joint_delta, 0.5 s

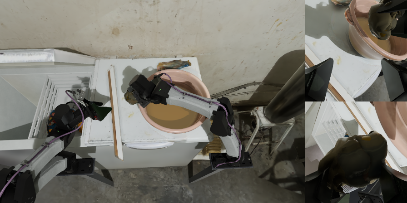R joints 61 123 116 -45 23 100, 305 83 547, 61 31 -73, -50 -57 -66, 70. L joints -15 50 14 27 31 -25, 255 230 533, 69 -71 -13, -58 -65 49, 86. Camera -172 21 1338, 48 -3 -88, -4 -100 1

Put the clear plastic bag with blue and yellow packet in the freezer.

R515548545580526523460 L453560488637440472501
